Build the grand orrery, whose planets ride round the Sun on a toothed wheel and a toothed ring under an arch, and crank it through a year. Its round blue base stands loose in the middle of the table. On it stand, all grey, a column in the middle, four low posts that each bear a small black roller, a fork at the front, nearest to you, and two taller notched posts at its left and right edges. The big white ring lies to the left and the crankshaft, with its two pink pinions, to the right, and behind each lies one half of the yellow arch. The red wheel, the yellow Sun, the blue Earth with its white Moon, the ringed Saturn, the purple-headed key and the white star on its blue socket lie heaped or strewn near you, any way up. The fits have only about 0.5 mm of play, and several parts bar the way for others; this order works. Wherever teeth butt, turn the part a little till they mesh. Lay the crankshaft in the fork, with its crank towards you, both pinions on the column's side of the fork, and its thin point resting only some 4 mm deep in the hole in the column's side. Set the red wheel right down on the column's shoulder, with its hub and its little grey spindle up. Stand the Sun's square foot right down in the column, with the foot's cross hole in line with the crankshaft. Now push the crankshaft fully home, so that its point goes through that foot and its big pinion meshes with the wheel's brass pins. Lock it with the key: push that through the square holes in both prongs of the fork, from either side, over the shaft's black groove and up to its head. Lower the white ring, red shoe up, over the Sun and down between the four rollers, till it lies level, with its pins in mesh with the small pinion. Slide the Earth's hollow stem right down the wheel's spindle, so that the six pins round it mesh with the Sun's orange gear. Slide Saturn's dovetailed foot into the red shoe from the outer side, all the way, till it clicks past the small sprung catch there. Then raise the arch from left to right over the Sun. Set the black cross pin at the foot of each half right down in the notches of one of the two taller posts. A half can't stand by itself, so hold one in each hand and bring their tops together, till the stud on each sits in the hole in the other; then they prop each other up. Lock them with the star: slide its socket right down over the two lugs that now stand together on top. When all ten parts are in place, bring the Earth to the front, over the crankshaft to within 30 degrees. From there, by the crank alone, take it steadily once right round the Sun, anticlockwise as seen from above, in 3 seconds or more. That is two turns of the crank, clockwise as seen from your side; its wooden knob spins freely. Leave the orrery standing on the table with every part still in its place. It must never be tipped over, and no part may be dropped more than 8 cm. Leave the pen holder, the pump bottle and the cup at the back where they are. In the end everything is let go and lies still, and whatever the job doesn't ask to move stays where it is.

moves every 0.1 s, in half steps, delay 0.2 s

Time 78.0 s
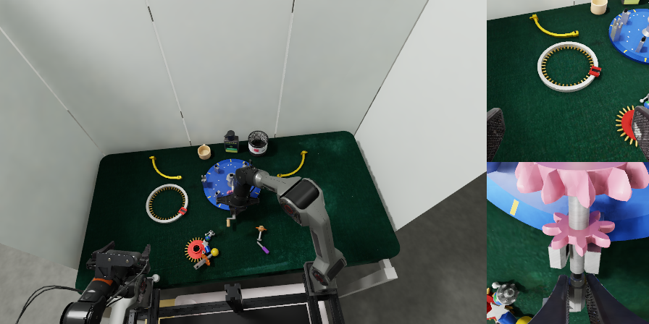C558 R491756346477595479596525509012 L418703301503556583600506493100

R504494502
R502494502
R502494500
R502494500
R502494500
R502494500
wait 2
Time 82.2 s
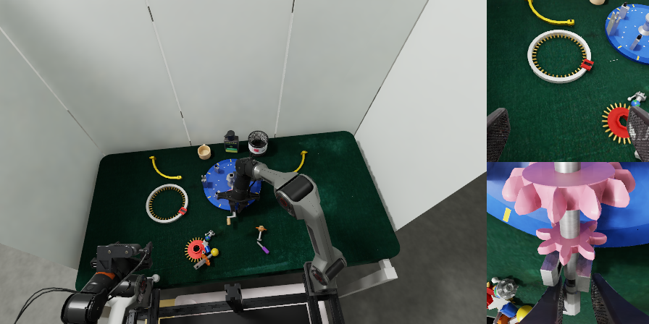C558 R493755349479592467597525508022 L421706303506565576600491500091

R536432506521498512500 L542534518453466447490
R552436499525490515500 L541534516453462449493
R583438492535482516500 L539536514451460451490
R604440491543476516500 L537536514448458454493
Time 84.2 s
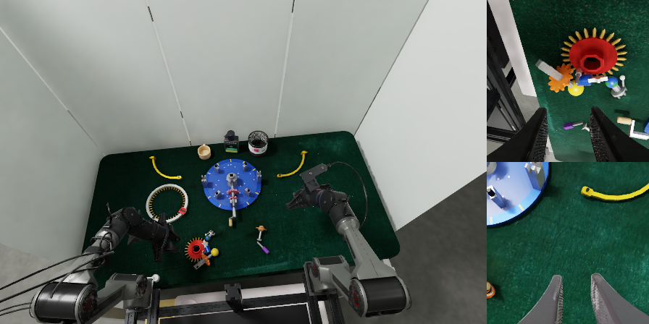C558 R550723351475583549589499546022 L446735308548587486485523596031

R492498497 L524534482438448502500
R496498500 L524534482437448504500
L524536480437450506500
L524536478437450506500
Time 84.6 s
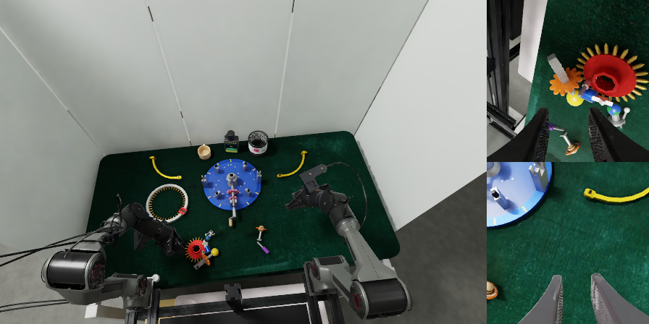C558 R550722351474583550588499547022 L449740306553580474460552576030

L527544477455464507500
L529550475471478507500
L520534480483490504500
L511516487490494501500
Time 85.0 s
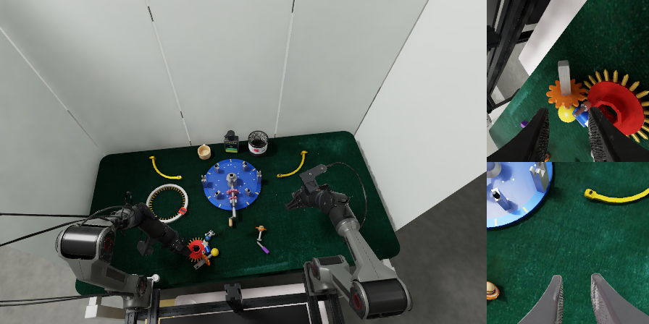C558 R549722351474583550588500547022 L452747304558574465442567547030

L507504489494498499500
L505502488494500497500
L505502486494500497500
L503500486494500497500
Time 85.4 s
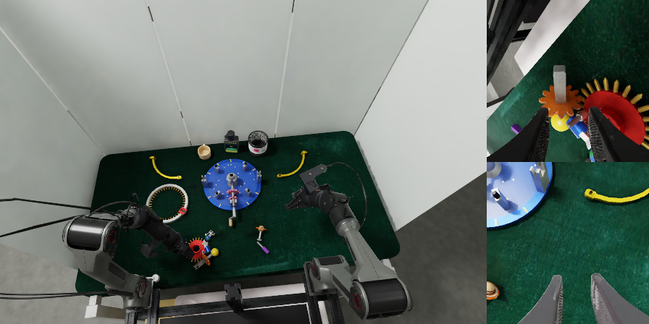C558 R549722351474583550588500547022 L454750304557574465440567543030

L503500490
L503498494
L502498496
L502498496
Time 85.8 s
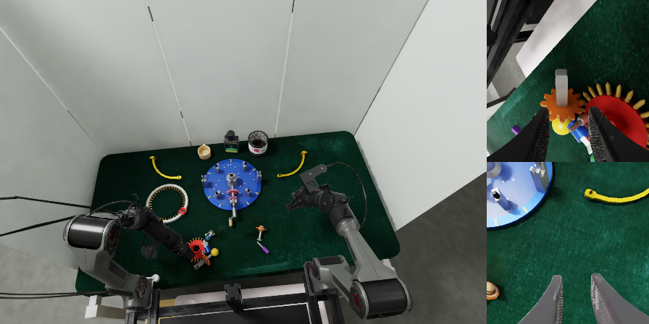C558 R549722351474583550588500547022 L454751303558573464440568542030

L502498496
L500498496
hold
hold
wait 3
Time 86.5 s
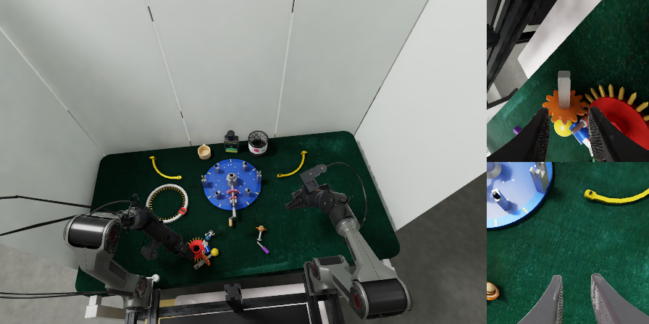C558 R549722351474583550588500547022 L454750302558573463440569541030

L515514491
L528526485500502498500
L532534483
L529536489
L525532494
L521530496
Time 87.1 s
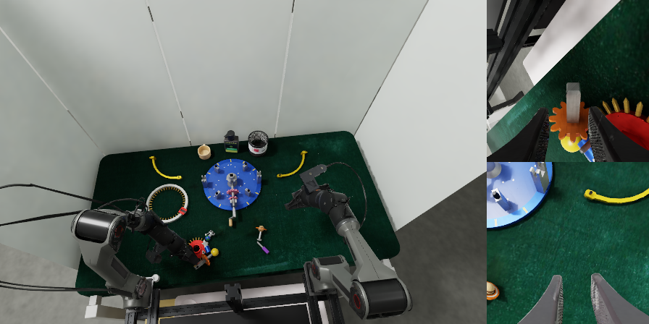C558 R549722351474583550588500547022 L459753298559571461443571541030

L519528496
L517528496
L508522499
L502514502
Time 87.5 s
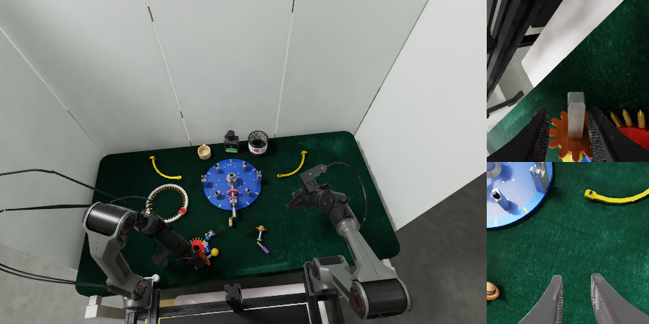C558 R549722351474583550588500547022 L463758297559571461443571541030

L498508504
L498506504
L496506504
L496506504
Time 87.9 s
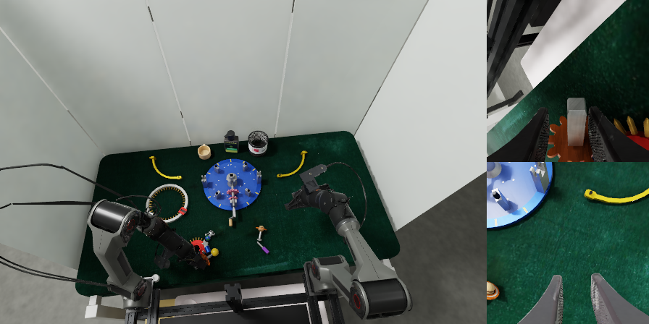C558 R549722351474583550588500547022 L464759297560571462443571541030

L498506504
L498504502
hold
L500500500500500500475
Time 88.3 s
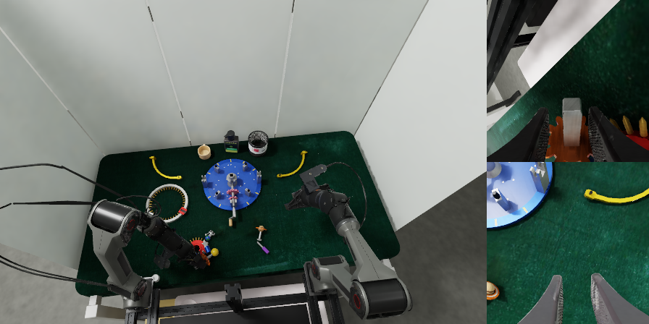C558 R549722351474583550588500547022 L464760297559572463442569542030

L500500500500500500475
L500500500500500500489
L500500500498500500494
L500500500498500500494
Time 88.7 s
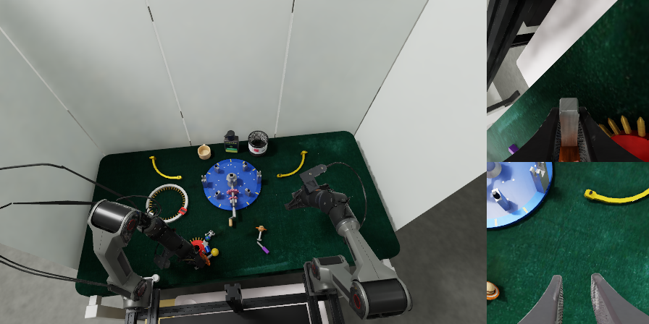C558 R549722351474583550588500547022 L463760297558572463441569542012

L502498500498500500494
hold
hold
hold
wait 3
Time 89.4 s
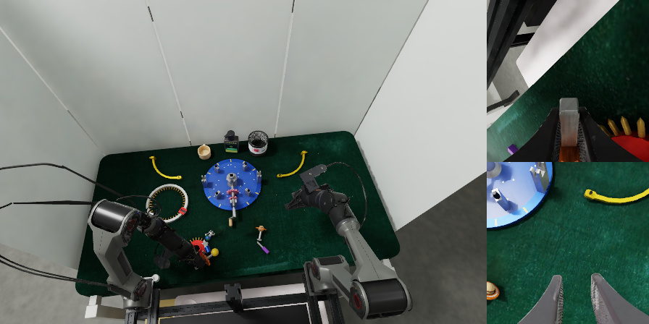C558 R549722351474583550588500547022 L463760297558572463441569541012

hold
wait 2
L500478500
L500454500
L500430502505502494490
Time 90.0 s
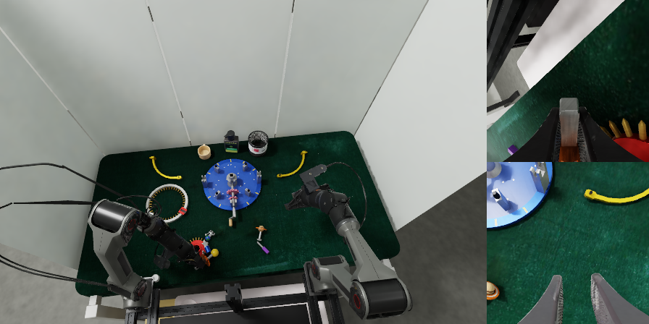C558 R549722351474583550588500547022 L463760296558572462441569541012

L502418504509504491490
R471508489494482495500 L494408521518494484490
R444516480489466493505 L488400541526484479490
R417522465483448486511 L476410558540470480490
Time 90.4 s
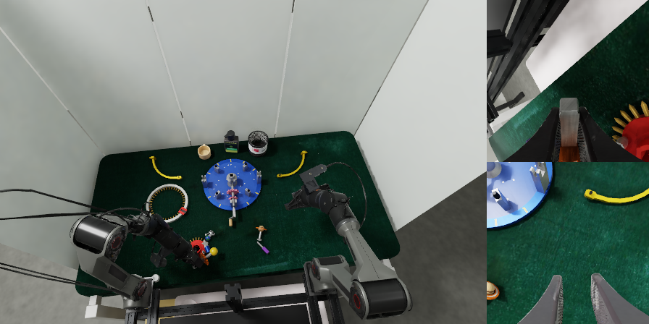C558 R549722351473583550588500548022 L463749296559572463443570544012

R406526454482438482509 L469420563550458485490
R401526448482432478510 L460430560557454490490
R401528448482430476508 L456434556559452492490
R401528448485430472511 L454436556559452494490
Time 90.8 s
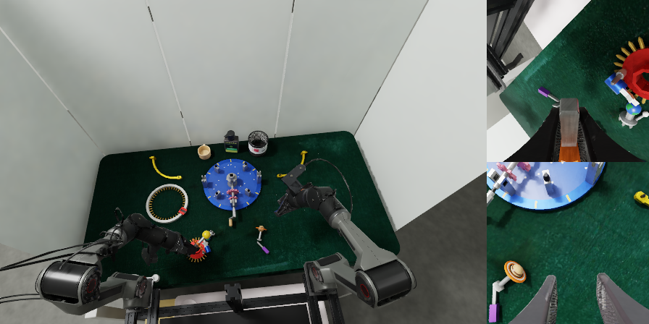C558 R535725345466588533571501570032 L459735305570571491442564550012

R399528447487430472508 L452434557561452498490
R397528447489432471511 L444432557560452502490
R395530445491432471508 L438432558560450506490
R389530444495432469512 L423430560556444508490
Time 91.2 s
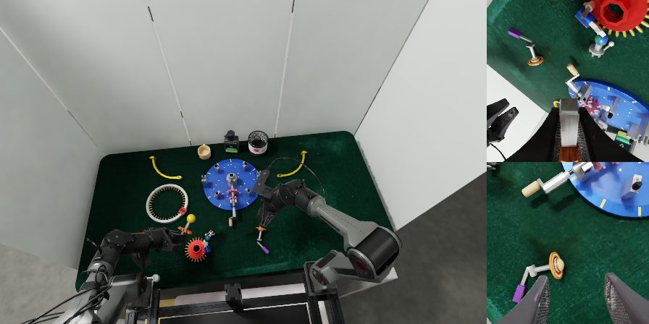C558 R517729337470595511538501592044 L451725314567566533428548551012

R385532442499432470510 L411428563549440509490
R381532442503434472513 L394434570532440503490
R381532444507438475509 L384440575518440498490
R381532446510442477507 L375456582502450484490
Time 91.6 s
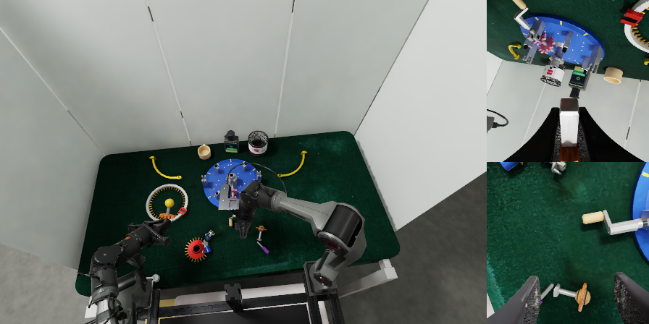C558 R497734328484599499501502600059 L438715324548555568412532535012

R381532448512446481500 L372472587491456475490
R392534451514454485500 L370496589485464468490
R404534454513460487500 L376514588483470468490
R443544472511474489500 L378534588483476468490
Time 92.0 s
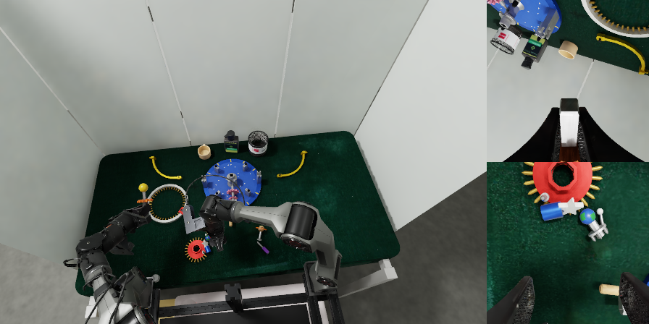C558 R474740319495600500469498595066 L420711336535554576411544510012

R475552487507486491500 L380546588483480470490
R496538498503494494500 L388562573488480477490
R499518506 L398572558495478485490
R499504506 L430570535501484494490
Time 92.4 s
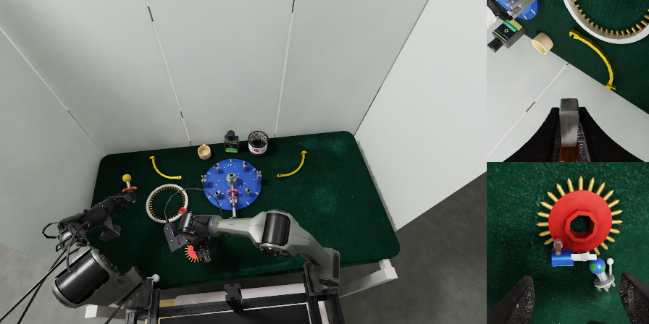C558 R465747313501600503455497589066 L402719349540557572423563492012

R497500506 L456564522504488502490
R497500506 L473534511505494507490
R499500506 L481514506505494507490
R499500506 L486502503504494504490
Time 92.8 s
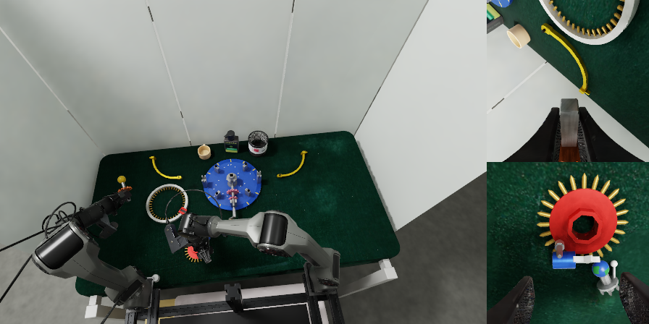C558 R465749313502600503455498589066 L394732355539557572428568486012

R502500504 L486498501504494504490
R502500502 L486498501502494504490
L486498501502494504490
L488498501
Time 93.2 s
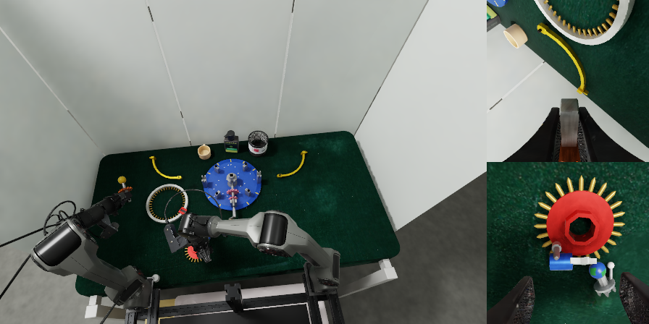C558 R464749314501600504454497589066 L393733355539556573428567486012

L492498501
L496498502
hold
hold
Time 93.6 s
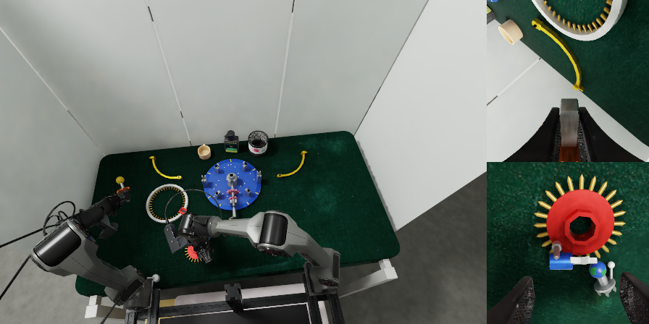C558 R464749314501600504454497589066 L392733355536557574427567485012

hold
R504518504497502506500
R505536509493504511500
R501544508493504513500
R496540504493504513500
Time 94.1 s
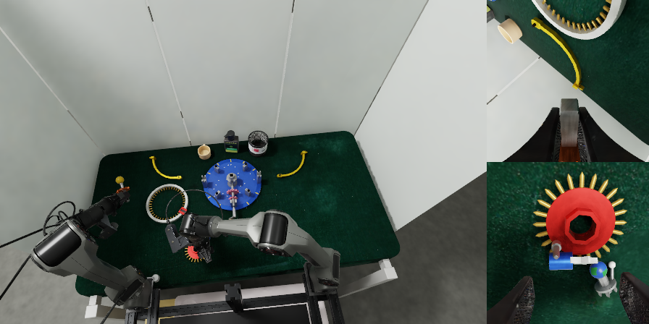C558 R465751314500600504454497589066 L391733355536557574427566485012

R492532497495504510500
R492530495495502506500
R492532495
R496538496
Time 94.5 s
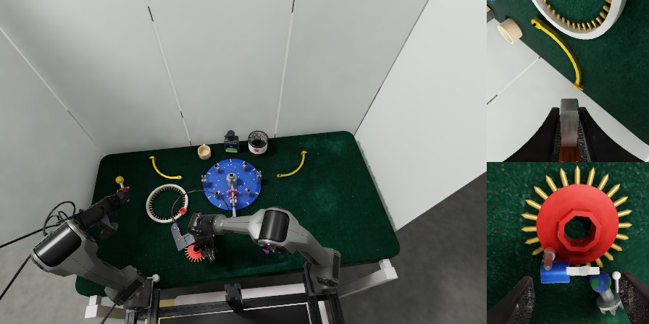C558 R466757316494600501456496590066 L391733355536557574427566485012

R499530494
R501518494
R499510494
R499508494
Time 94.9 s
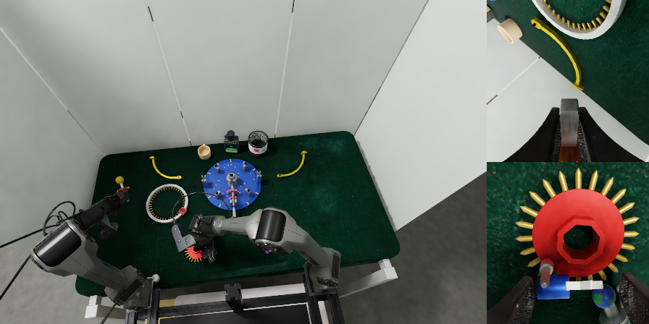C558 R465761316494600501456496590066 L391733355536557574427566485012

R499508494
R499508494
R498506496
R498502498
hold
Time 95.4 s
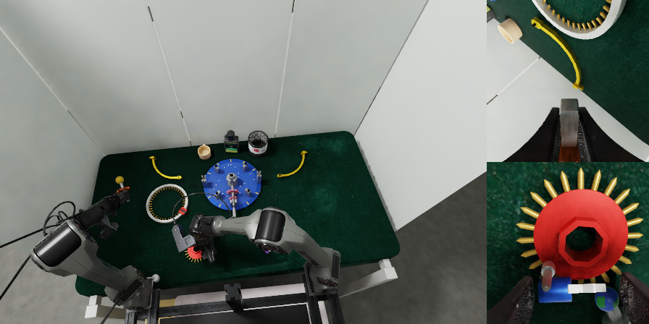C558 R465762315494600500456497590066 L391733355536557574427566485012

hold
R498500500500500500473
R498500500500500500473
R498498500500500500484
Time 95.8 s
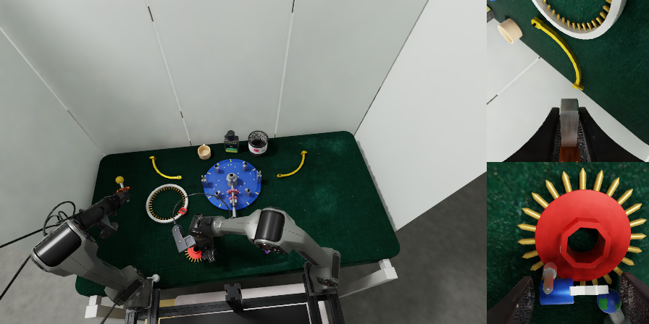C558 R465762315494600500457498590061 L391733355536557574427566485012

R498498500500500500491
R498498500500500500491
R500498500500500500491
hold
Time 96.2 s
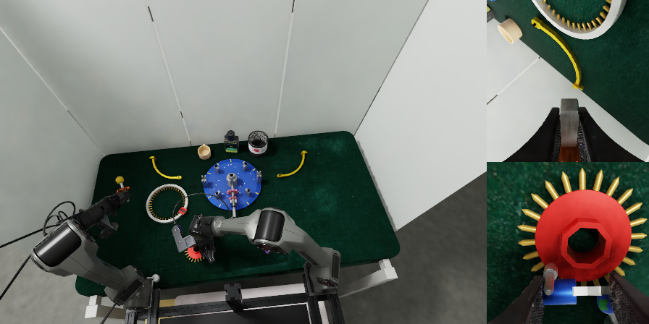C558 R465762315494600500457498590049 L391733355536557574427566485012

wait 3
R500476500
R500452500
R496432504
R494422503
R469442509489490513490
R448462515476480522490
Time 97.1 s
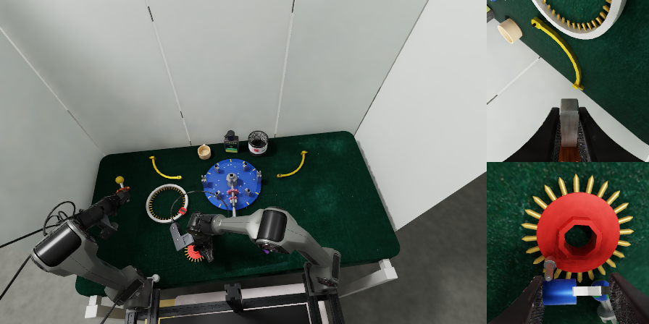C558 R464756316494600500457497590049 L391733355536557574427566485012

R419488524468468537490
R400508530465462547490
R394520531470460553490
R388520531478460560490
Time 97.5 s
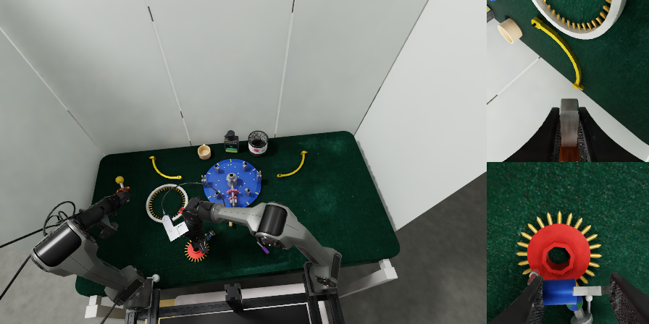C558 R454750318481597485446503584049 L391733355536557574427566485012

R394518529487464563490
R401518528493468564490
R433534521497480544490
R462548514500492524490
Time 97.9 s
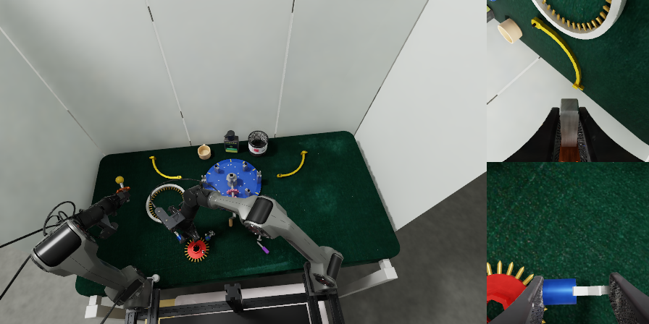C558 R437755323457583465430494571049 L391733355536557574427566485012

R485536509499500508490
R493518505
R495500508
R495496508
